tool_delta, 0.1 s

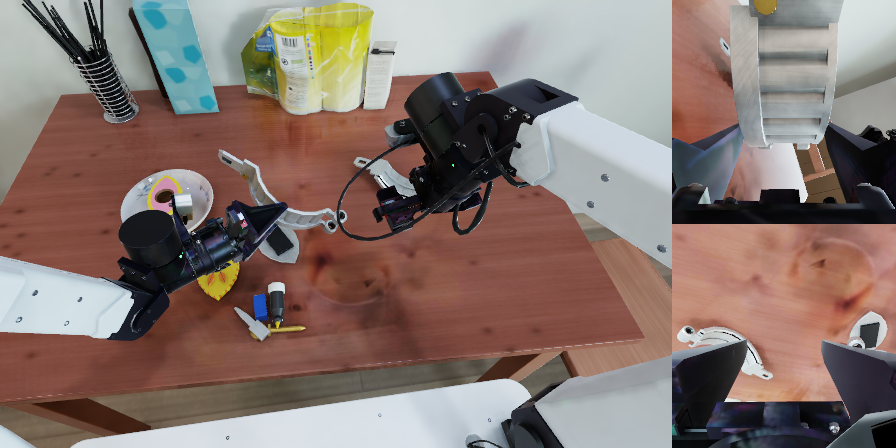R 115 441 343, -14 94 31, -92 -1 -38, 61. L -92 468 361, 78 10 62, 32 -91 -26, 62. Camera 623, 0 80 60, 100 0 0

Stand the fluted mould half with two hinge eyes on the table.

R494514501497502521459 L500500500500500500459
